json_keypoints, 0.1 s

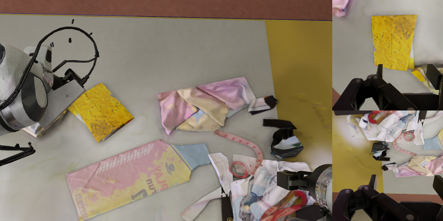R 342 -293 378, 44 -1 -90, -1 100 -1, 88. L 608 270 178, 23 -26 -94, -62 71 -35, 70. Camera 74 -11 1199, 45 1 -90, 3 -100 0
{"right": {"points": [290.1, -292.3, 486.0, 342.7, -347.5, 378.7, 341.9, -239.2, 377.2]}, "left": {"points": [580.8, 301.0, 290.9, 580.0, 301.7, 162.6, 636.0, 237.9, 193.9]}}

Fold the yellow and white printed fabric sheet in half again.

{"done": true}
